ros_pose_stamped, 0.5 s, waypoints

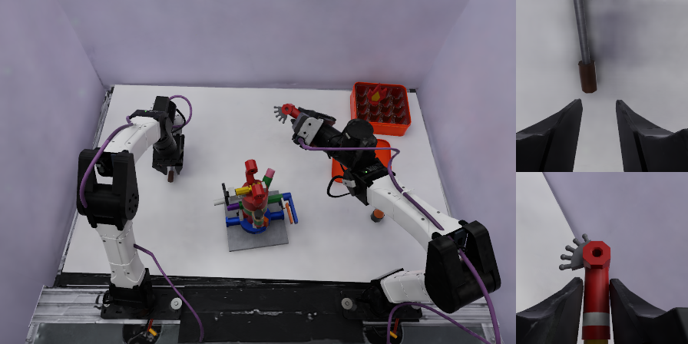R 395 -88 293, 69 72 -3, 53 -48 70, 24. L 383 270 57, 22 3 -98, 2 -100 -3, 32. Camera -166 15 965, 51 0 -86, 0 -100 0
right_pose: {position: {x: 0.3951, y: -0.0881, z: 0.2926}, orientation: {x: -0.505, y: -0.509, z: -0.697, w: 0.011}}
right_gripper: {position: 0.0236}
left_pose: {position: {x: 0.3831, y: 0.2697, z: 0.0571}, orientation: {x: -0.994, y: -0.007, z: -0.108, w: 0.015}}
left_gripper: {position: 0.0318}

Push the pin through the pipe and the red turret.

right_pose: {position: {x: 0.3297, y: -0.0591, z: 0.3109}, orientation: {x: -0.336, y: -0.637, z: -0.693, w: -0.019}}
right_gripper: {position: 0.0000}
left_pose: {position: {x: 0.3850, y: 0.2787, z: 0.0586}, orientation: {x: -0.994, y: -0.018, z: -0.099, w: 0.034}}
left_gripper: {position: 0.0316}
